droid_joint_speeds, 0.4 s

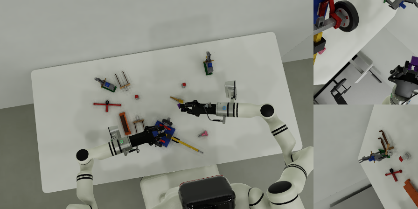R joints 18 94 -104 -81 113 57 29, 369 -62 208, 32 89 -33, -48 -15 -87, 20. L joints -16 -97 108 61 -132 -78 -24, 297 52 222, 8 -99 -10, 68 -2 73, 28. Camera 222 81 1385, 16 -3 -99, -25 -97 -1

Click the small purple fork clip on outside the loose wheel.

[-0.07, 0.15, -0.06, 0.09, 0.19, 0.18, 0.04, 1.00, 0.00, 0.00, 0.00, 0.01, 0.01, 0.00, 0.00, 0.53]
